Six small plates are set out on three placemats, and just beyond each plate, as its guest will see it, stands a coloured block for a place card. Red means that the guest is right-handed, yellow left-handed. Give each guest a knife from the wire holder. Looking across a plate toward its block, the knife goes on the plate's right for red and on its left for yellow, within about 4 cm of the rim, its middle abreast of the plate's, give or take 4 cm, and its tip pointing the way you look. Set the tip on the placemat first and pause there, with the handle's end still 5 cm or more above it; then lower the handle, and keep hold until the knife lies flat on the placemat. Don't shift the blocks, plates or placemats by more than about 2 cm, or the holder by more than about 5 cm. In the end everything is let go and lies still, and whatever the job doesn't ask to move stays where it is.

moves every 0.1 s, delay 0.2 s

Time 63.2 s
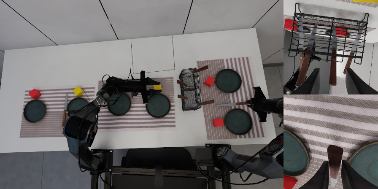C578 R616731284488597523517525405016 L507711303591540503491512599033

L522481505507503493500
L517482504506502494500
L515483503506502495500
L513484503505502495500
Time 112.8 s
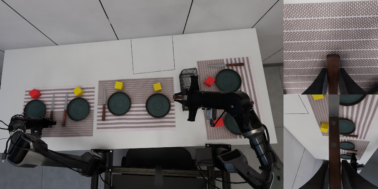C578 R520675284435573520490519402015 L344748263503600507400503502015

R501491496 L496507503
R501492496 L496507503
R501492497 L496507503
R501492497 L496507503
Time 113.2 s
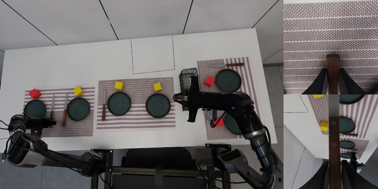C578 R520674283435573521490519402015 L344748263503600507400503502015

R501493497 L496507503
R501496498 L496507503
R500498499 L496507503
L496507503
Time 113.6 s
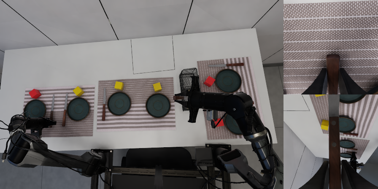C578 R520672282435573521491521403015 L344748263503600507400503502015

L496507503
L496507503
L496507503
L496507503
R497499501501497499500 L496507503501499502514
R493498502503495499500 L496507503501499502506
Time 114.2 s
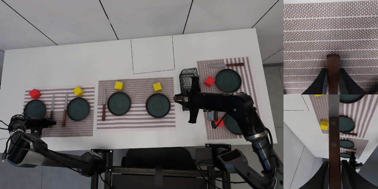C578 R520672282435573521491521403015 L344748263503600507400503502015

R484498504506490497500 L496505503
R478501506508485495500 L498504502
R472507507509481493500 L503498499499500499500
R470512507509479492500 L506492496498500497500
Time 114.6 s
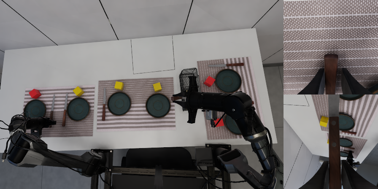C578 R516670282434573520500526404015 L342749263501600508400501502021

R469519505509478491500 L506483496498500497500
R469523504508478491500 L505474496
R470528502508478490500 L504460497500501499500
R471531501507478490500 L500449499501500502500
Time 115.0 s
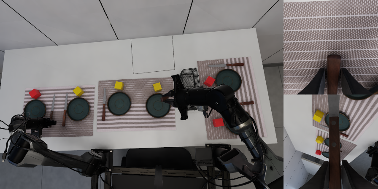C578 R506674283436576511526535410015 L344748262504600506400504503021

R480523501505484493500 L497456501501500503500
R481524501505485494500 L500455501502500505507
R479528499505483493500 L503452501503500506507
R482525499504485494500 L504458501503500505500
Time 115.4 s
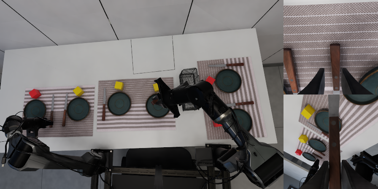C578 R498681282441581503546537419015 L345737262503600508400503503024

R481530498504484493500 L506466499502500504522
R480533497505482493500 L508473498501500503522
R484528498504485494500 L507478498501500502510
R483531497504484494500 L504483500
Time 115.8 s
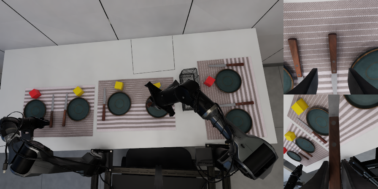C578 R492690280447585496563536431015 L346728262498599511400498503049

R481534496505483494500 L503487500
R484529497505485495500 L503488500
R484532496505484495500 L502488500
R483535496505482495500 L502488500
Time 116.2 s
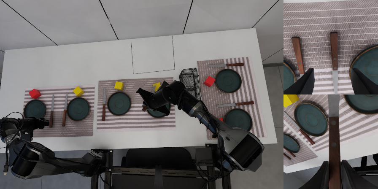C578 R486699277454588489577533445015 L346726262497599511400497503049

R485531497504485496500 L501491500
R485534495504484496500 L500494500
R485537495505482495500 L499496501
R487532496504484496500 L498497501
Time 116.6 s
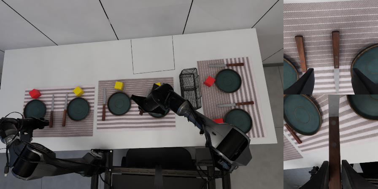C578 R482709274461591485586531460015 L347724262498599511400497503049

R489533497504486497500 L498498500
R491532498503489498500 L498499500
R492528499503490499500
R494526500502493499500
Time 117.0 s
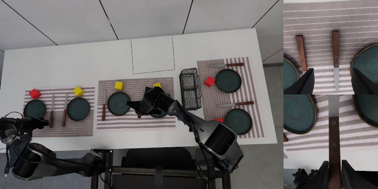C578 R478719272467592481593528476015 L347724262497599511400497503049

R496523501502496499500
R497521502
R499516502
R501516501
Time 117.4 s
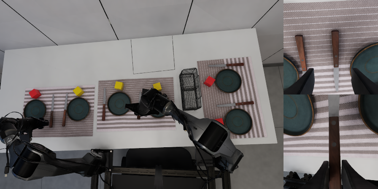C578 R477724272468593481594528481015 L347724262497599511400497503049

R502517500
R502518500
R503518499
R503519499
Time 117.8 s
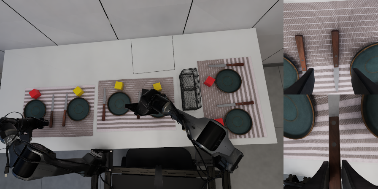C578 R476726272468593482594529482015 L347724262497599511400497503049

R503519498
R503517497
R504515497
R504514497
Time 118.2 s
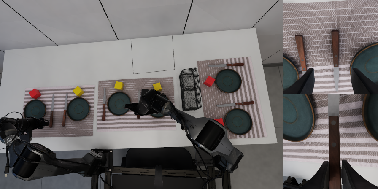C578 R476728273468593483594530483015 L347724262497599511400497503049

R504514497
R504514497
R504513497
R504511497
R503507497
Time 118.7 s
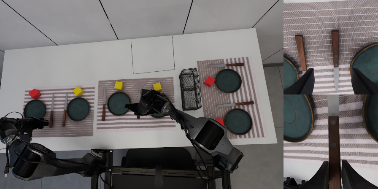C578 R476730272468593483594529484016 L347724262497599511400497503049

R502504498
R501502498
hold
hold
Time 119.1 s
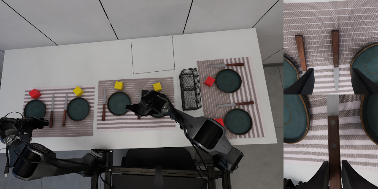C578 R477732272469593482595528484016 L347724262497599511400497503049

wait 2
R500503499501499499500
R501506498503498497500
R502514495506495493500
R503521493509493489500
R504526493511491485500
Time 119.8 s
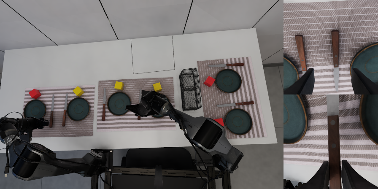C578 R477733271471594483595527485016 L347724262497599511400497503049

R504526495512491485500
R502516499509494490500
R501512502509495491500
R499509503509496492500
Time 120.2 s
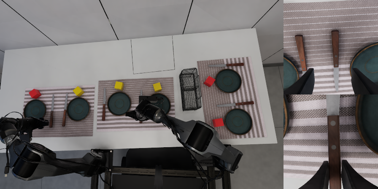C578 R479743267488599491599511496016 L347724262497599511400497503049

R499508505509496493500
R498507504507496494500
R498505504506496496500
R497504504505497497500
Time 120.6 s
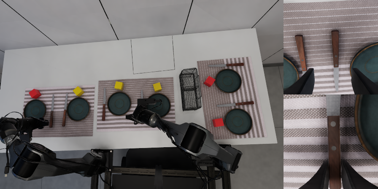C578 R480748267497600498600503499016 L347724262497599511400497503049

R497503504504497498500
R497505504503497499500
R498508504502497499500
R498507504502497499500
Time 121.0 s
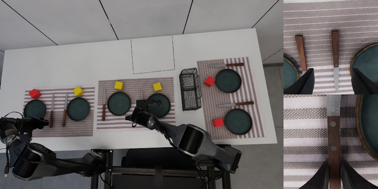C578 R480748267499600501600501500016 L347724262497599511400497503049

R498508504502497499500
R498509503502497500500
R498509504502497500500
R498509504502497500500
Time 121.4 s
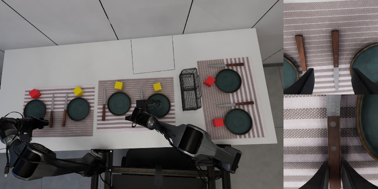C578 R480748267499600501600501500016 L347724262497599511400497503049

R498509504502497500500
R498509504502497500500
R498509504502497500500
R498509504502497500500
R498509504502497500500
R498509504502497500500
R498509503502497500500
R498509504502498500500
R498509504502498500500
R498509504502497500500
R498509503502497500500
R498509504502497500514
R498509504502497500506
R499509503501497499500
R502509502501498498500
R501509502
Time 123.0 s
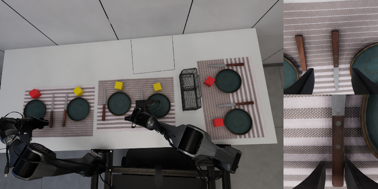C578 R479748267498600502600502501022 L347724262497599511400497503049

R501509503
R501509503
R502502501500499499500
R503495499499500499500
R503486499
R502478499
R501464499
R497450501501500503500
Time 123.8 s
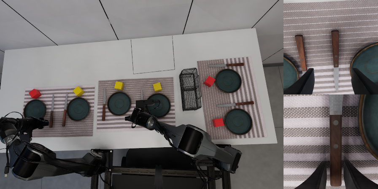C578 R480748266501600501600499500022 L347724262497599511400497503049

R494440501502500506507
R494436500502501507507
R495446499502501506525
R496457499502500505522
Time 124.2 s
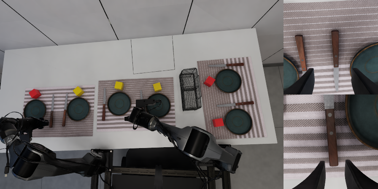C578 R481734265499600500600501499028 L347724262497599511400497503049

R497471500502499504510
R497480502502499504500
R496485503502499503500
R496486503502499503500
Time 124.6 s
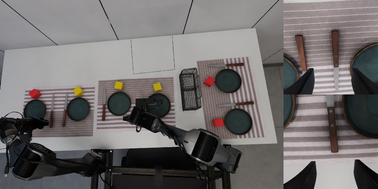C578 R481727265497600500600503498050 L347724262497599511400497503049

R496487502502499503500
R496487503502499503500
R496489502
R497492502
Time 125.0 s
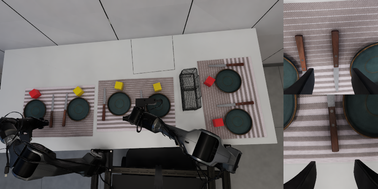C578 R480725265496600501600504498049 L347724262497599511400497503049

R499495501
hold
hold
hold
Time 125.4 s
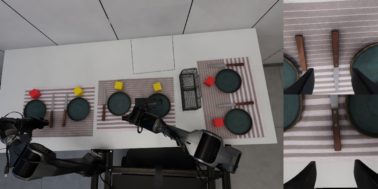C578 R479723265494600502600506498049 L347724262497599511400497503049

hold
hold
hold
hold
